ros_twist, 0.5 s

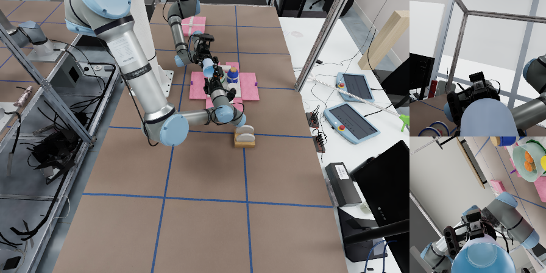R 389 -209 280, -25 97 0, -48 -12 -87, 87. L 382 -174 280, 26 -97 1, -93 -25 26, 69. Camera 401 -1120 1004, -2 56 -83, 100 4 0

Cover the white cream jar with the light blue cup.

right_twist: {linear: {x: 0.001, y: -0.192, z: 0.000}, angular: {x: -0.77, y: -0.58, z: -0.42}}
right_gripper: {position: 0.027}
left_twist: {linear: {x: 0.028, y: 0.086, z: -0.087}, angular: {x: 0.90, y: 0.25, z: 0.01}}
left_gripper: {position: 0.028}
